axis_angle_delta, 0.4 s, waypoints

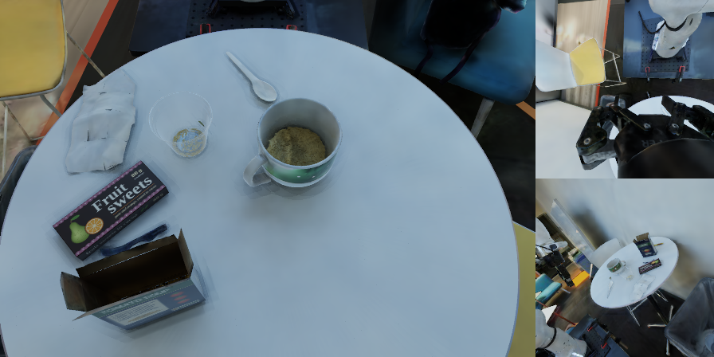R 260 -136 281, -25 -26 -93, -2 96 -27, 88. Camera 903 33 541, -46 1 -89, 0 100 0

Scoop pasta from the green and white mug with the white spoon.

position: 1.8 1.9 -1.8; rotation: -0.06 -0.40 -0.91 16.6; gripper: 4.4
